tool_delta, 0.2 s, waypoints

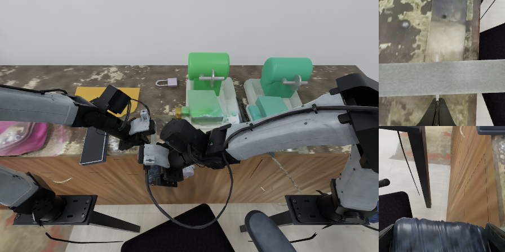R -109 482 179, -75 66 -6, -13 -6 99, 76. L -153 511 291, 57 82 2, 12 -6 -99, 1. Camera 535, 0 81 58, 100 0 0

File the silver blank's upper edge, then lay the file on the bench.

R505471499497500504484 L496505502498499499499
